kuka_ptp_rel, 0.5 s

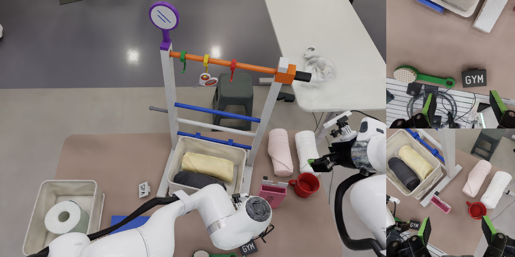R joints 24 -45 -18 -123 -4 108 -21, 414 -395 442, 44 25 -87, 51 -86 1, 82. L joints -62 17 -5 -100 4 118 -85, 258 -181 127, 4 0 -100, 29 -96 1, 83. Camera 3 -10 1233, 55 0 -84, -1 -100 0

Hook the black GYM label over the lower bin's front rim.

R: PTP_REL {A1 -2.27, A2 -3.72, A3 -0.92, A4 -1.45, A5 -0.87, A6 0.87, A7 1.06}
R: GRIP(83.6)
L: PTP_REL {A1 -1.02, A2 4.48, A3 -0.62, A4 4.19, A5 -0.82, A6 -0.08, A7 -1.93}
L: GRIP(82.4)
